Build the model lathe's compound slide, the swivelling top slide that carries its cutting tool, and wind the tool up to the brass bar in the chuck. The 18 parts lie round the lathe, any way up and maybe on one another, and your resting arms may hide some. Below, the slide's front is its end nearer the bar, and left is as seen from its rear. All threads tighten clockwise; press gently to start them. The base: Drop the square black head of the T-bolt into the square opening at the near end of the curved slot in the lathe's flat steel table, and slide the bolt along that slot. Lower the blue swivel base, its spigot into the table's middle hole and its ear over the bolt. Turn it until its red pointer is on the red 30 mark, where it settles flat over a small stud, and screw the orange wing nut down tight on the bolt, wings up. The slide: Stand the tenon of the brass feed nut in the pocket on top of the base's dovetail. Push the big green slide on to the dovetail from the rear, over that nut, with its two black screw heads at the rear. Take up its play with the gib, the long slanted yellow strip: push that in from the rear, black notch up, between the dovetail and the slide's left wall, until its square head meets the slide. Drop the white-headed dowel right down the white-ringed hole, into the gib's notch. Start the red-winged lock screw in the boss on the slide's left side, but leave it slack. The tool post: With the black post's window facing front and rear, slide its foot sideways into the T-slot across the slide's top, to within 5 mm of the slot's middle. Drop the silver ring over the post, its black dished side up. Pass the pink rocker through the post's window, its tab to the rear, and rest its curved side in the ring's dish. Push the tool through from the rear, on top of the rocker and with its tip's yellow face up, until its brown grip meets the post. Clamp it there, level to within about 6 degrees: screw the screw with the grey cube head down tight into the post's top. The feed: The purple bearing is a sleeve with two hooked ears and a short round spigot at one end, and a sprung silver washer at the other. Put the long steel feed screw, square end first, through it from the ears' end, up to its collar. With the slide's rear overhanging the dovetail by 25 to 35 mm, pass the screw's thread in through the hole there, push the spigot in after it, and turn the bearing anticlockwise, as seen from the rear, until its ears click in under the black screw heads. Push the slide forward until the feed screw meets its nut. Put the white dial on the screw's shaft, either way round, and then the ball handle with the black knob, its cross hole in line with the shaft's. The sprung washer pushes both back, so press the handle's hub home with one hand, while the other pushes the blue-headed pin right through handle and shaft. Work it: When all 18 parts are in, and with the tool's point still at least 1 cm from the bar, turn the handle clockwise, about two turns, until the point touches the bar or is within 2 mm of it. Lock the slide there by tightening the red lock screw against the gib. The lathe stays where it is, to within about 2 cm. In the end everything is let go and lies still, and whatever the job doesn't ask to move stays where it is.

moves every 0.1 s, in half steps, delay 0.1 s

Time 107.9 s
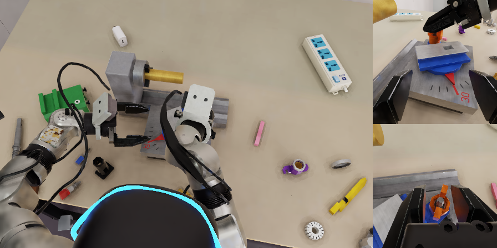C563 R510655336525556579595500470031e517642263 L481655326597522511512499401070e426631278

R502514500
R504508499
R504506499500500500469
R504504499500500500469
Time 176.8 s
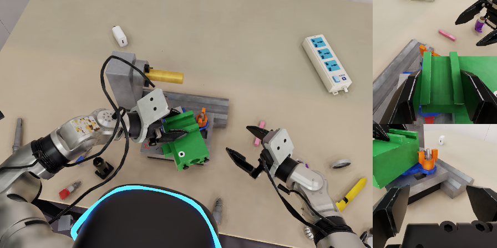C563 R527657318429524567569501572070e560628245 L500649323582550529533501406044e428627282

L489500521502494501490
L489500521505492503490
L488500519505492503490
L488500519505492503490
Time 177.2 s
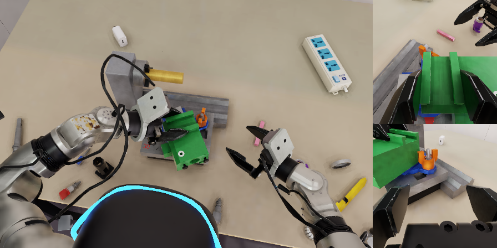C563 R527657318429524567569501572070e560628245 L500649323583550527531499405044e428627282

L488500519505492503490
L488500519505492503490
L488500519505492503490
L488500519505492503490
L488500519505492503490
L488500519505492503490
L488500519505492503490
L488500519505492503490
L488500519505492503490
L493500512505492503490
L495500505505492503490
L499500496504492501490
L500500492502494500490
L505500485498500499514
L505500485
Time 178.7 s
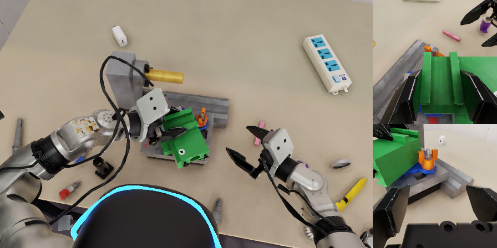C563 R527657318429524567569501572070e560628245 L500649324580549533536504407044e428627282

L503502487
L499508494496500501490
L497508495496500501489
L497508495494500501493
